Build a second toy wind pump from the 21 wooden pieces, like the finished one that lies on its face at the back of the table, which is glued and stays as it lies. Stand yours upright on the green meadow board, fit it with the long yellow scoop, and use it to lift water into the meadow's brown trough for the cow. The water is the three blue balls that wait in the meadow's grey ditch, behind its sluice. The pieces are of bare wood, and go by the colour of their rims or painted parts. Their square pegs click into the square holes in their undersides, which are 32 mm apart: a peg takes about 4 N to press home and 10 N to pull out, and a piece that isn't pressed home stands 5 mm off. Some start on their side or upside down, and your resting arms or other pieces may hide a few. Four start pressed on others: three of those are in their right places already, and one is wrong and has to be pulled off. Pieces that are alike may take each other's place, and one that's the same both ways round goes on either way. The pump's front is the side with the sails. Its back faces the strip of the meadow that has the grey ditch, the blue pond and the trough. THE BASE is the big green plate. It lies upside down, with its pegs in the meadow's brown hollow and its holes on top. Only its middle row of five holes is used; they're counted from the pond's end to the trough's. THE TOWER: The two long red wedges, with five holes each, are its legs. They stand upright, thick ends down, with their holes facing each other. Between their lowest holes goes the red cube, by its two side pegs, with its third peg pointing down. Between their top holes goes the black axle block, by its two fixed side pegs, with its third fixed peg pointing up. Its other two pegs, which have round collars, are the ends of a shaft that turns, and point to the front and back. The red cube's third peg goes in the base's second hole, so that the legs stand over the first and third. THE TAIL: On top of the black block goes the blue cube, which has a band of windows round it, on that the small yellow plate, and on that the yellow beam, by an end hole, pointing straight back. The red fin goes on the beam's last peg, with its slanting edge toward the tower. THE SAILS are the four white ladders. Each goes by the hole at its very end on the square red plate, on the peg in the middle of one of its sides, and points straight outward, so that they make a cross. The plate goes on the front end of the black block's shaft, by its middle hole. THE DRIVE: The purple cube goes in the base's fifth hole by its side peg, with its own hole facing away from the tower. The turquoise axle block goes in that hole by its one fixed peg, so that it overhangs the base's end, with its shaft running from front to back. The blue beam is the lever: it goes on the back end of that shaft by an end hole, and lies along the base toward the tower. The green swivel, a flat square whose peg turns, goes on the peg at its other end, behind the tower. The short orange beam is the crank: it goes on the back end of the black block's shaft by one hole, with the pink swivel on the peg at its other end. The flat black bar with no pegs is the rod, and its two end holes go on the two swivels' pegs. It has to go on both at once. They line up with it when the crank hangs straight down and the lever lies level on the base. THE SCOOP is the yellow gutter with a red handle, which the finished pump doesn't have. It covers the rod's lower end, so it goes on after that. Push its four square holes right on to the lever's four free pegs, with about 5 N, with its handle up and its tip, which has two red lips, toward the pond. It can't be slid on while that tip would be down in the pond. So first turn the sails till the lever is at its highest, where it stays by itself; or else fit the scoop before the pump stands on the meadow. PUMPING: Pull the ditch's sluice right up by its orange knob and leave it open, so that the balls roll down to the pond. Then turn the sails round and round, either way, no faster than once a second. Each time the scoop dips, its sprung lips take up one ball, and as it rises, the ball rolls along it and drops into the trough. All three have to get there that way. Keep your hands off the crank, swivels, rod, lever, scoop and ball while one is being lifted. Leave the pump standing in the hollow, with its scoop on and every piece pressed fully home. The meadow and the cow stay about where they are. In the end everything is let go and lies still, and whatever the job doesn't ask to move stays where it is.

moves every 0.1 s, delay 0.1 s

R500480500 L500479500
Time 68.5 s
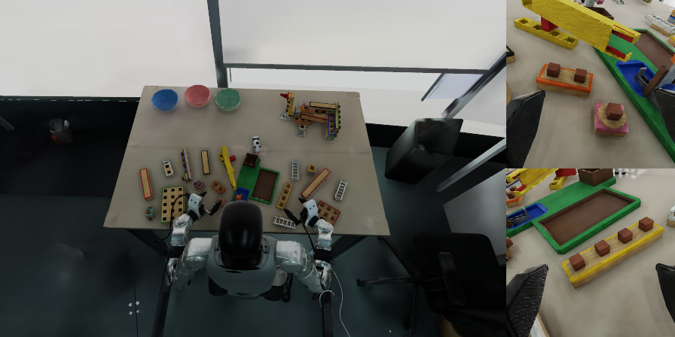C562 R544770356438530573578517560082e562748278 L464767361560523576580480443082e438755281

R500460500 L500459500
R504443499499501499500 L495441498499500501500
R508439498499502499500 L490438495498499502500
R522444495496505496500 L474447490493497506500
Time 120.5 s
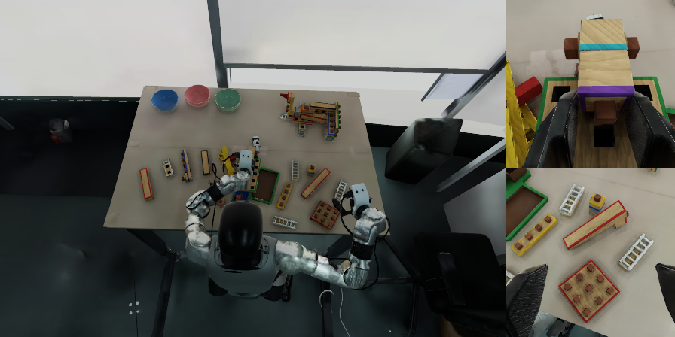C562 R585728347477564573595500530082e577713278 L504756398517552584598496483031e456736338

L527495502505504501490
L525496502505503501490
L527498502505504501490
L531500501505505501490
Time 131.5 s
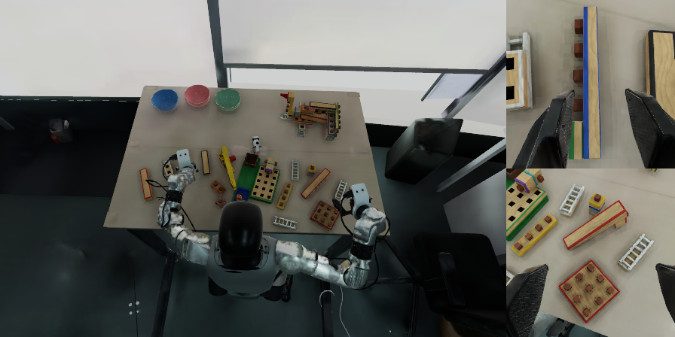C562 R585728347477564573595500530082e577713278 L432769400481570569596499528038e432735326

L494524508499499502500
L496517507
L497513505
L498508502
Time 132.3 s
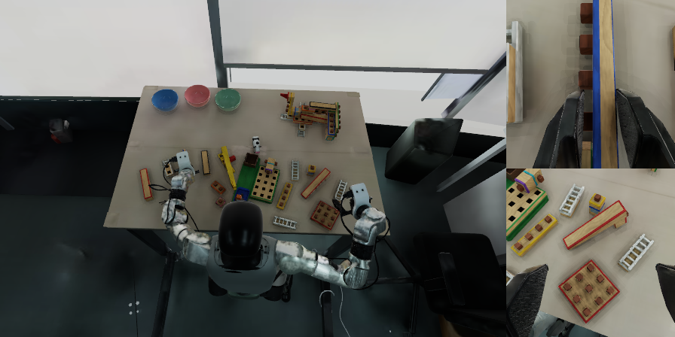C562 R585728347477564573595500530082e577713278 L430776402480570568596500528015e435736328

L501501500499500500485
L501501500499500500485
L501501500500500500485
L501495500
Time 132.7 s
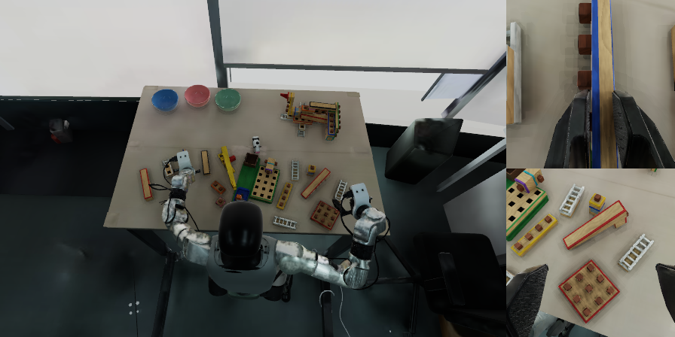C562 R585728347477564573595500530082e577713278 L430776402480570568596500528015e435736328

L501489500
L501481500
L500473501
L501479502
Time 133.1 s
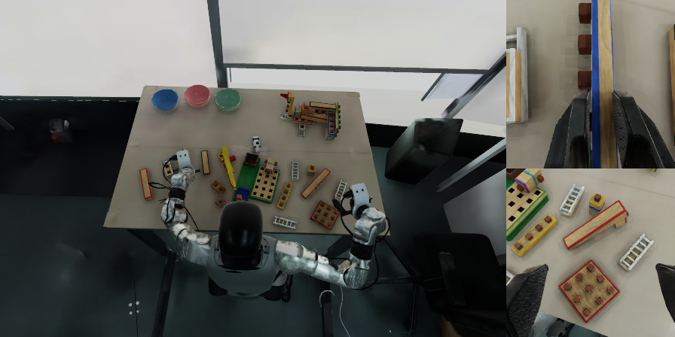C562 R585728347477564573595500530082e577713278 L430772402478571567596502528015e434735328

L502490501
L501496501
L500496501
L500496501
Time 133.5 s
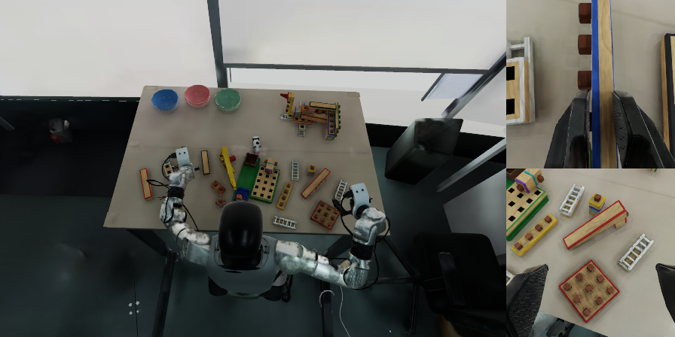C562 R585728347477564573595500530082e577713278 L430770402479571567596502528015e434734328

L500496501
L500497501
L500498501
hold
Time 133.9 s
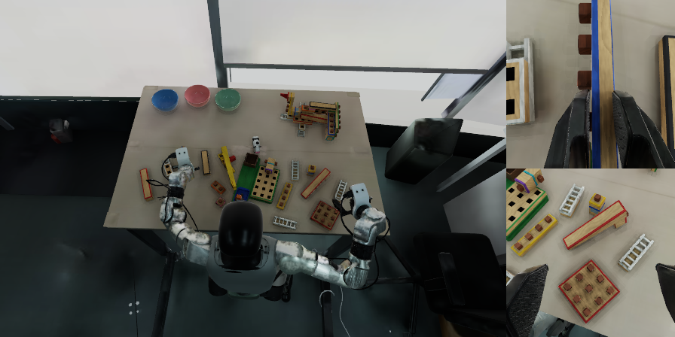C562 R585728347477564573595500530082e577713278 L430769402479570568596501528015e434733328

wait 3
L515491499500504500490
L530482497499507499490
L546473496498510499490
L553469495498511499490
L552474494498512498490
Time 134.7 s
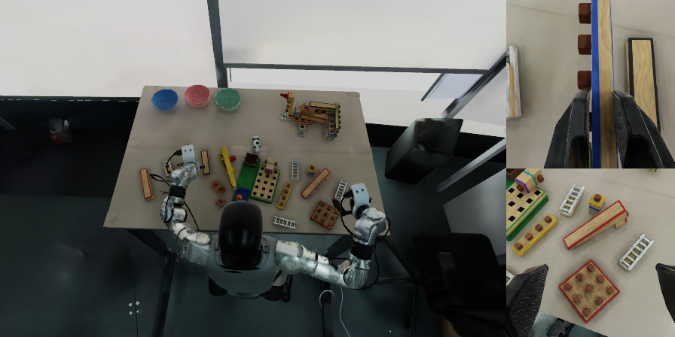C562 R585728347477564573595500530082e577713278 L443760401486571569598501519015e435733330

L544479494498510499490
L539483494497509499490
L527490496498506499490
L527493496498507499490
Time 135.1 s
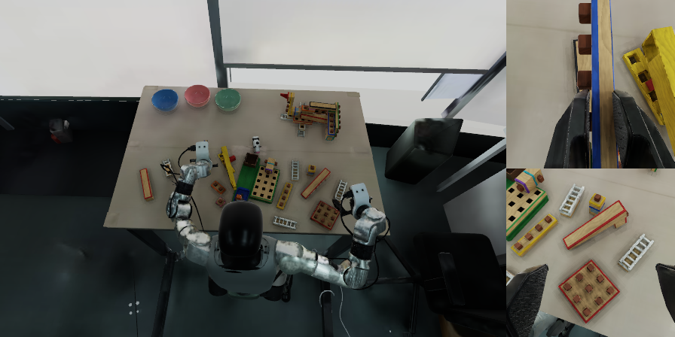C562 R585728347477564573595500530082e577713278 L456753399494572569600499509015e440732334

L532493496498508499490e520505510
L542491495498510499490e525505512
L527495496498506500490
L523497497499505501490
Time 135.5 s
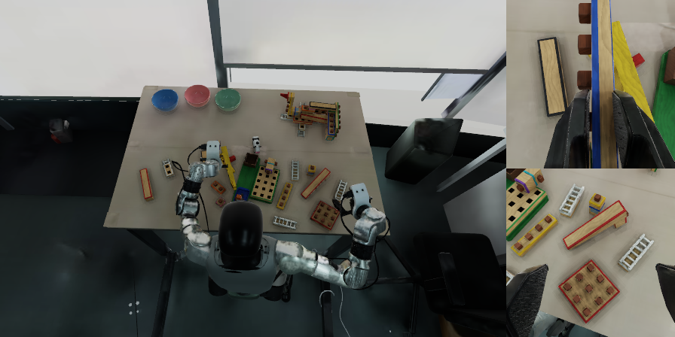C562 R585728347477564573595500530082e577713278 L468750398501573568600499500015e446733336

L534501496498508500490
L543502495498510499490
L528503496498507500490
L528506496498506500490
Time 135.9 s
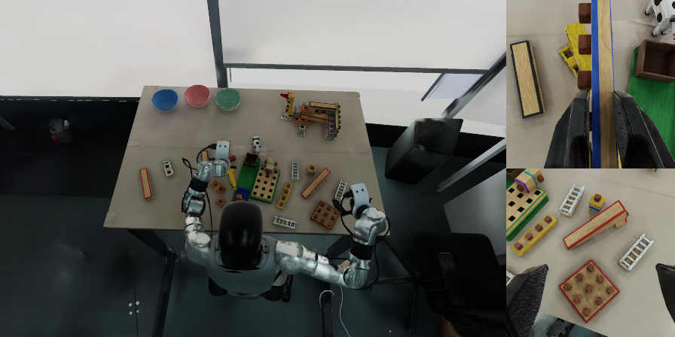C562 R585728347477564573595500530082e577713278 L479749396508573567600497491015e452733338

L534509496498507500490
L543511495498509500490
L527508497499506501490
L526511497499506502490e519505501
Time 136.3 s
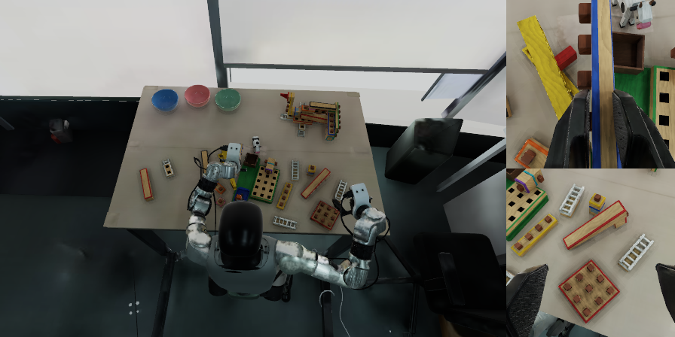C562 R585728347477564573595500530082e577713278 L491751394515575565598495483015e457733339

L530513496499506501490e521505500
L534514495498507501490
L522512497499504502490
L520514496499503502490
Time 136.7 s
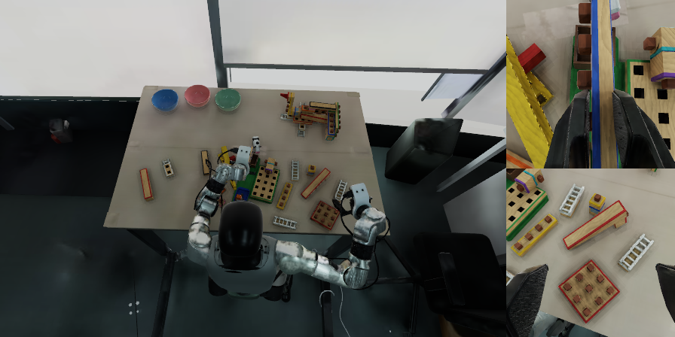C562 R585728347477564573595500530082e577713278 L500755393519576563597495476015e462735339

L516514496
L514515496500502501490
L511514497
L510512497
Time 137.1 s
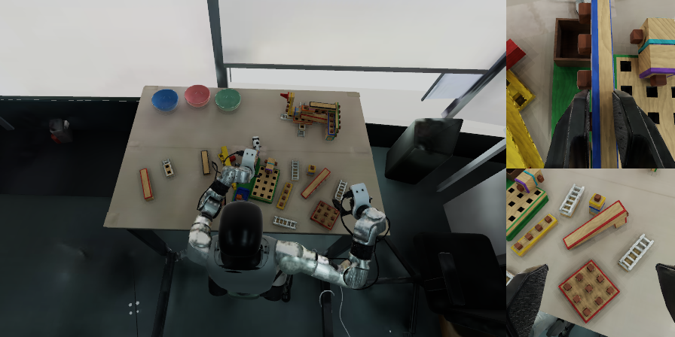C562 R585728347477564573595500530082e577713278 L504759392520575563597495475015e465736338

L510510496
L509510496
L509509496
L509509497
